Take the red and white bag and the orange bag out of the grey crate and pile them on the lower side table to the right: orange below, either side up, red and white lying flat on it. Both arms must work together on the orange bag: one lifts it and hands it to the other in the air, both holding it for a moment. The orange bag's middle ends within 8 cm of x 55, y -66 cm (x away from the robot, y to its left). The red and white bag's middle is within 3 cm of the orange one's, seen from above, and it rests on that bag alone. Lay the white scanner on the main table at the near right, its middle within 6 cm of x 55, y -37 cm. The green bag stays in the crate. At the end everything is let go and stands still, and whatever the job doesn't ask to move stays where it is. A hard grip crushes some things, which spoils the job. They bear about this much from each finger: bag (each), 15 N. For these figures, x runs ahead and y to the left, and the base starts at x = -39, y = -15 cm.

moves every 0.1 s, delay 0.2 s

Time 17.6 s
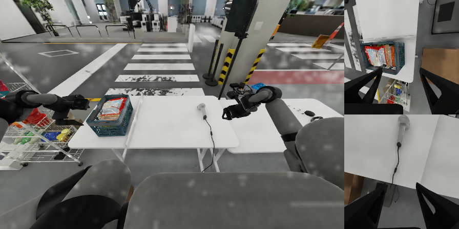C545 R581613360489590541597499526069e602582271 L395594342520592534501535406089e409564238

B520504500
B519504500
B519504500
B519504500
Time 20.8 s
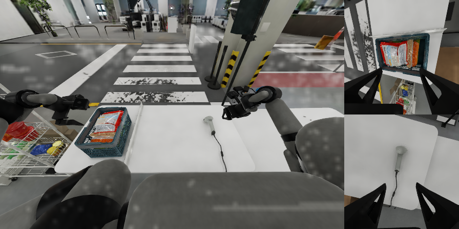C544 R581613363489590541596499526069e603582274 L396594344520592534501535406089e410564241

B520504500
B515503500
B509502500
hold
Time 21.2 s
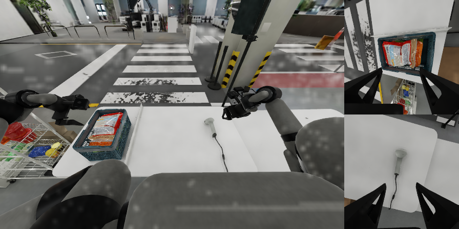C545 R584615360489590541596499527069e606584270 L398596341520592534501535406089e413566236

hold
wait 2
R496512506500503500500 L501509499502499501500
R493526512500505500500 L502520498503498501500
R487534513499506501500 L501528496504497502500
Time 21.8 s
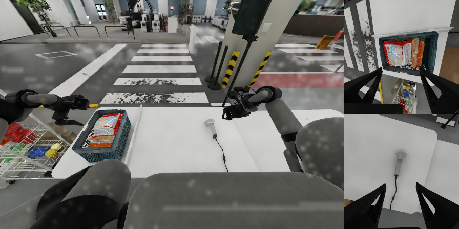C544 R581615362491590542597498525069e601585272 L396596343519592534500535406089e410566238

R494519508500504501500e483513504 L498519496503497501500
R493518510501504502500 L500519496502497501500
R491525512500505501500 L500521498504497502500
R490531513499506501500 L502526497504497502500
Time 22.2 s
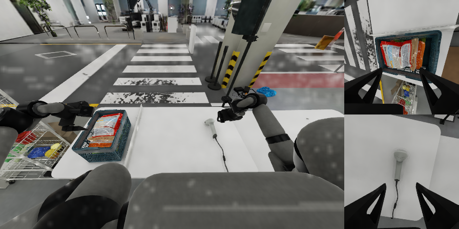C544 R578628367494590542599499517069e593590274 L396604342516590540502540408089e411570234

R492519509500504501500e479511504 L500522495
R496513508501504500500e480511503 L500515497502498500500e508515495
R492513508501503501500 L499511499503498501500e509516496
R492515507500503501500 L501511499503498501500
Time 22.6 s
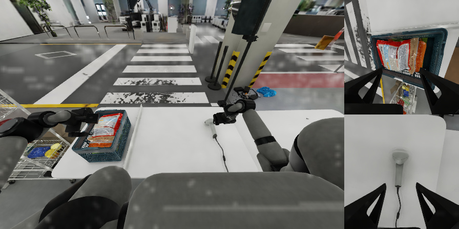C544 R576636370497591542599498511069e588593275 L397612341513590542503542409089e413573232

R496513505 L499508500
R498509505500502500500e486506502 L500508500
R498507504e484507502 L499509499501499500500
R494505503500501502500 L499507499e507510498
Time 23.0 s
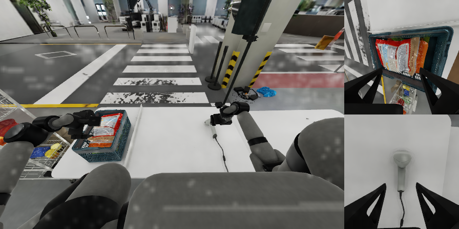C544 R574642372499591542600497508069e583595276 L397615341512589544504544410089e415576231

R495507501500501502500 L499507498502498501500e508512498
R498508502500502501500 L501505499
R499508502 L500504500
R499505501 L498503500
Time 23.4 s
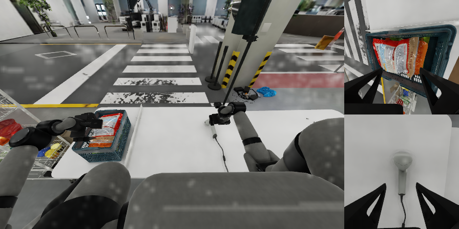C544 R572644374498590543600499507069e580597277 L398618340511588545504545411089e416579230

Re494502501 L498502500
Re494502501 L498500500
R497500499
L498500500
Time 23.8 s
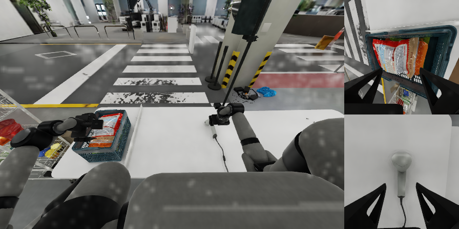C544 R573645374499590543600499506069e578597277 L398619340511588545504545411089e417579230

L498500500
hold
hold
hold
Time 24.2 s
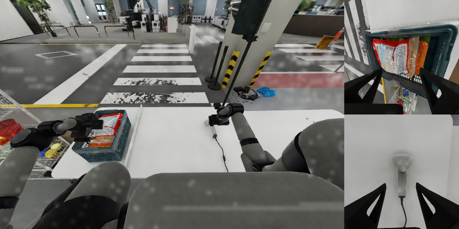C544 R573645374499590543600499506069e578598277 L398619340511588546505546411089e417579230

hold
R500514504
R500526507499501500500
R502525505
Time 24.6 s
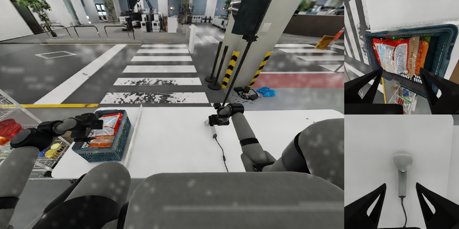C544 R572646375497590543600500506069e578598277 L397619341511588546505546411089e417579230

R499518506500500500486
R500513509501500500486
R500514507500500499492
R500511505
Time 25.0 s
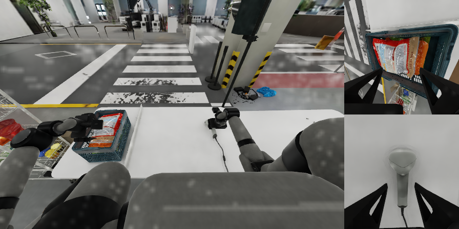C544 R573658376498591541600500504055e576597279 L397619340511588546505546411089e417579230

R499505505e493501502
R500504504e493501501
R498505503
R500507502
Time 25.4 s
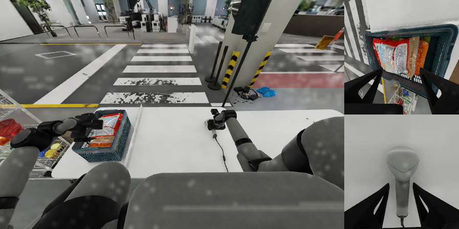C544 R572661377498591541600500505055e575597280 L397619340511588546505546411089e417579230

R501507503
R501506503
R500504504
R500501504
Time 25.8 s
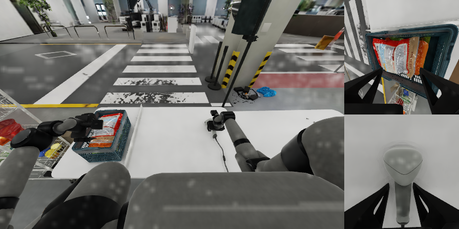C544 R573664377498591541600500504055e574597281 L397619340511588546505546411089e417579230

R499499503
R500497503
R500497503
R500498502
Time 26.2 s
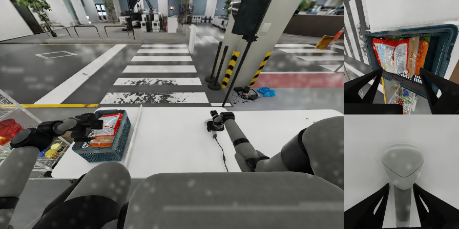C544 R573665378499591541600500504055e574597282 L397619340511588546505546411089e417579230

R500498502
R500498502
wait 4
R500500500500500500494
R500499500500500500494
R500499500500500500488
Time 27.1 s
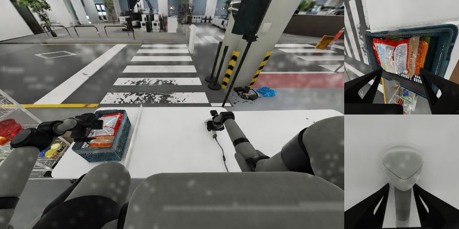C544 R573665378499591541600499504052e574596282 L397619340511588546505546411089e417579230

R500499500500500500488
R500499500500500500488
R500499500500500500488
R500499500500500500488
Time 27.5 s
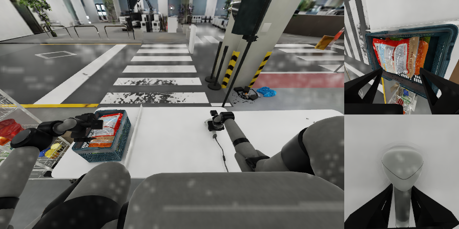C544 R573665378499591541600499504033e574596282 L397619340511588546505546411089e417579230

R500499500500500500488
R500499500500500500494
R500499500500500500494
R500499500500500500494
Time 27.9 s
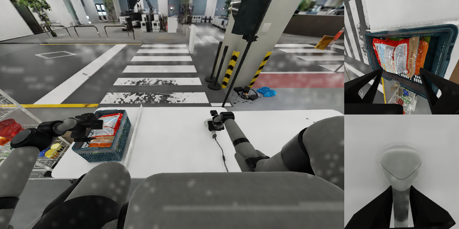C544 R573665378499591541600499504032e574596282 L397619340511588546505546411089e417579230

R500499499500500500504
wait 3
R503480493
R507461485
R514469477
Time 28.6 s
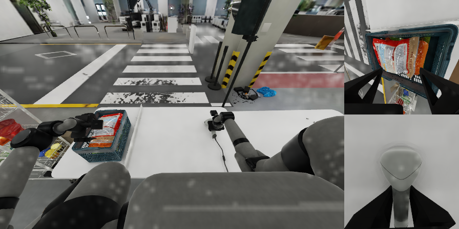C544 R571663377498591541600500506032e575597280 L397619340511588546505546411089e417579230

R524488469
R519504462
R517508460
R517504463
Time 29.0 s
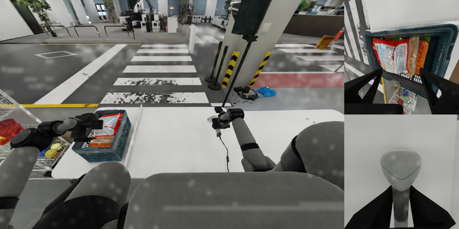C544 R577654365498591542600500505032e579601269 L397619340511588546505546411089e417579230

R518501465
R512503475
R511504474
R513503468
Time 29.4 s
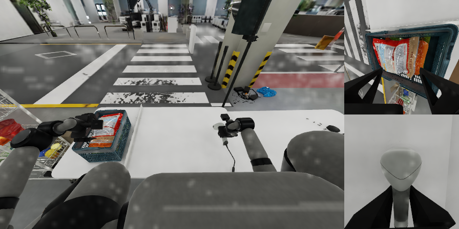C544 R583654355499591542600499504032e583604257 L397619340511588546505546411089e417579230

R518501465
R511504474
R509506474
R510503474
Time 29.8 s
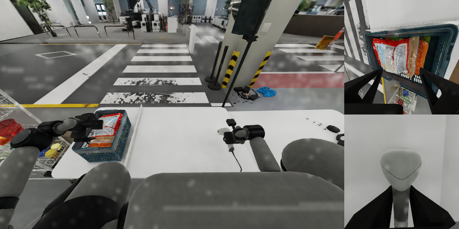C544 R588655343499591542600499504032e586605246 L397619340511588546505546411089e417579230

R514502474
R506505481e511493482
R503508488e511493488
R508509492
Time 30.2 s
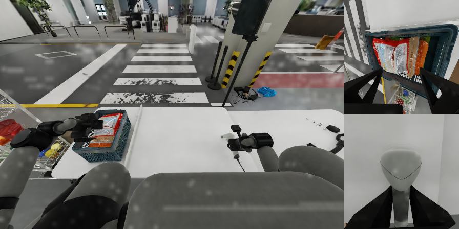C544 R590657334497591541600501505032e588604238 L397619340511588546505546411089e417579230

R509510491
R507507492
R505507495
R505506498
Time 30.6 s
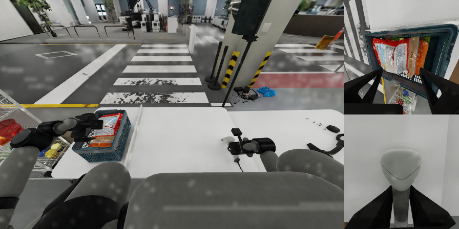C544 R591660332497591542600501505032e590603235 L397619340511588546505546411089e417579230

R504507498
R503507497
R503507497
R503507497
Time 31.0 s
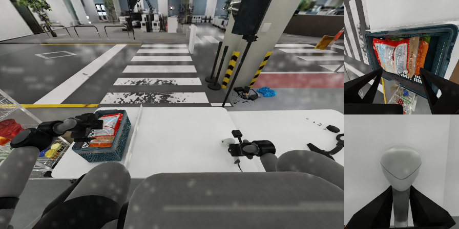C544 R592662332498591542600500505032e590603234 L397619340511588546505546411089e417579230

R503504498
R503501499
R503500499
R503500499
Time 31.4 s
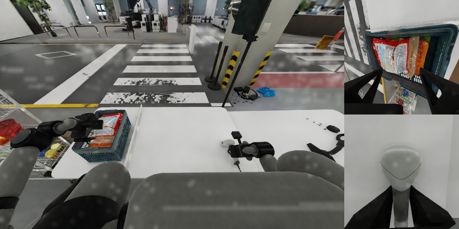C544 R592663331498591542600500505032e590602234 L397619340511588546505546411089e417579230

R503500500
R503500500
R502500500
hold
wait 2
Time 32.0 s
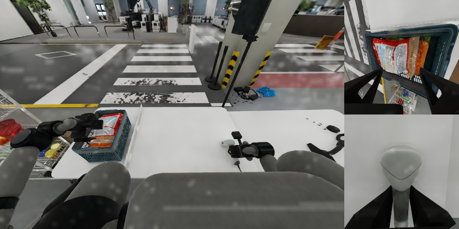C544 R593664331498591542600500505032e590602234 L397619340511588546505546411089e417579230

hold
R500499500500500500539
R500498500500500500539
R500498500500500500527
R500498499500500500508
R500483498500500500511
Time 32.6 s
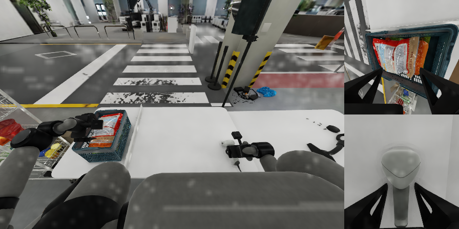C544 R593664331498591542600500505069e590602234 L397619340511588546505546411089e417579230

R500468497500500501511
R499455497500500501506
R496451495
R493449499500497501500e508495507
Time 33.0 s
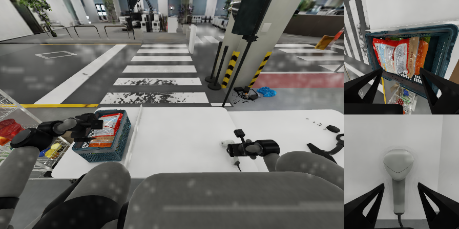C544 R594653330500591541600498504079e591602234 L397619340511588546505546411089e417579230

R490449504501495501500e511493513
R489449510501490499500
R487449514501486499500
R488450516500484499500
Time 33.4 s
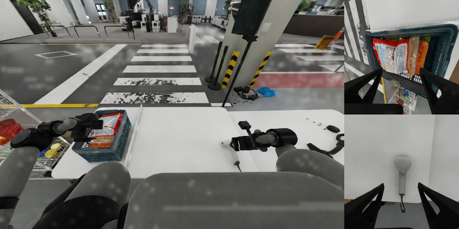C544 R588631331492591542599502515079e598596239 L397619340511588546505546411089e417579230

R490451516500485498500
R496470510500491498500
R501488504500497498500
R501501498
